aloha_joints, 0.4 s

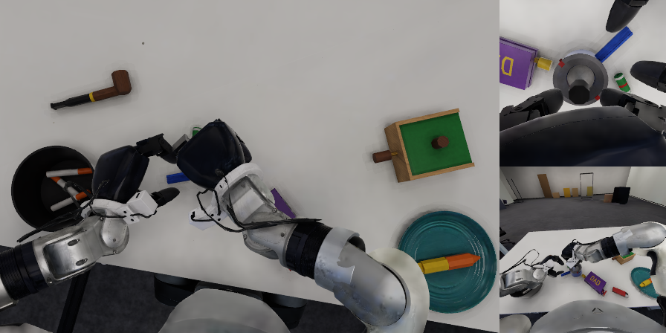R joints -100 -17 110 -4 28 29 -9, 286 89 118, -3 -1 -100, 38 93 -2, 38, tips -20 57 120, -21 109 120, -53 46 56. L joints -31 86 -65 -42 -63 36 49, 259 150 102, 15 -64 -75, 98 17 6, 38, tips 9 61 124, 14 114 123, 51 52 62. Camera 234 20 751, 10 2 -99, 22 -98 0
[-0.546, 1.499, -1.139, -0.727, -1.098, 0.623, 0.849, 0.40, 0.009, 0.061, 0.124, 0.014, 0.114, 0.123, 0.051, 0.052, 0.062, -1.740, -0.294, 1.916, -0.078, 0.485, 0.504, -0.164, 0.40, -0.020, 0.057, 0.120, -0.021, 0.109, 0.120, -0.053, 0.046, 0.056]

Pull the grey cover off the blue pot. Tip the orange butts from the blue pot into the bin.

[-0.449, 1.391, -1.178, -0.644, -1.149, 0.597, 1.029, 0.47, 0.009, 0.061, 0.124, 0.014, 0.113, 0.123, 0.051, 0.052, 0.062, -1.741, -0.295, 1.923, -0.071, 0.475, 0.505, -0.162, 0.47, -0.020, 0.057, 0.120, -0.021, 0.109, 0.120, -0.053, 0.046, 0.056]
